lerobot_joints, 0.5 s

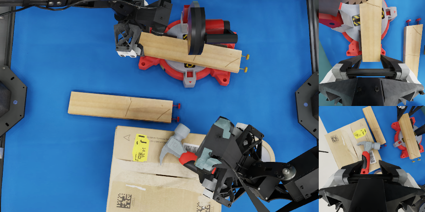R joints 32 -2 21 -29 58 81, -143 -101 180, 25 41 -87, 89 -46 3, 54. L joints 29 19 17 -24 39 57, 171 51 58, -7 -34 -94, -98 19 0, 60. Camera -178 7 784, 23 0 -97, 2 -100 1
{"right_j1.pos": 32.3, "right_j2.pos": -2.1, "right_j3.pos": 20.7, "right_j4.pos": -29.4, "right_j5.pos": 57.8, "right_j6.pos": 81.0, "right_grip.pos": 79, "left_j1.pos": 29.2, "left_j2.pos": 18.8, "left_j3.pos": 17.4, "left_j4.pos": -23.7, "left_j5.pos": 39.4, "left_j6.pos": 56.5, "left_grip.pos": 89}

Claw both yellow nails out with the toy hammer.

{"right_j1.pos": 34.2, "right_j2.pos": 1.0, "right_j3.pos": 18.6, "right_j4.pos": -32.2, "right_j5.pos": 58.1, "right_j6.pos": 86.2, "right_grip.pos": 80, "left_j1.pos": 29.2, "left_j2.pos": 18.8, "left_j3.pos": 17.4, "left_j4.pos": -23.7, "left_j5.pos": 39.4, "left_j6.pos": 56.5, "left_grip.pos": 67}
